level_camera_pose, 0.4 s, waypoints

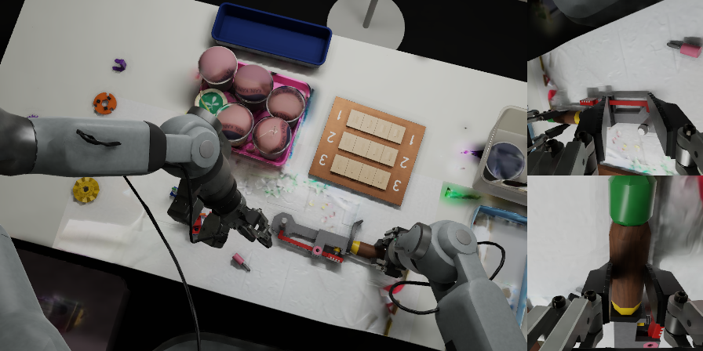R 222 1298 138, -24 97 8, -31 0 -95, 28. L -5 1184 150, 39 85 -35, -78 51 37, 33. Camera 1317, 0 97 22, 100 0 0
R556825284476597508469500405028 L499796287539585465422551537033

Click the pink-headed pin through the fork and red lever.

R555825284476597508469500405000 L488801288534585460406531485034
